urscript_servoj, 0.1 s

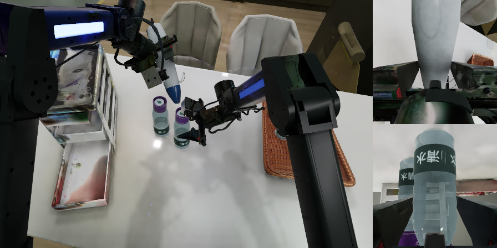R joints 12 148 91 -13 -54 -67, 429 1 88, -2 84 -55, -100 -1 1, 55. L joints -16 133 109 -29 21 153, 556 58 250, 44 -47 -76, 0 -85 52, 54. Camera -2 -8 693, 60 -1 -80, 2 -100 3
servoj([0.2087, 2.5822, 1.5823, -0.2352, -0.9505, -1.1678]) # right
rq_move(88) # right
servoj([-0.2818, 2.3215, 1.8994, -0.5064, 0.3653, 2.6639]) # left
rq_move(90) # left

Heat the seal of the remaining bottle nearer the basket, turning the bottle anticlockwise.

servoj([0.2060, 2.5878, 1.6094, -0.2782, -0.9864, -1.2042]) # right
rq_move(17) # right
rq_move(213) # left
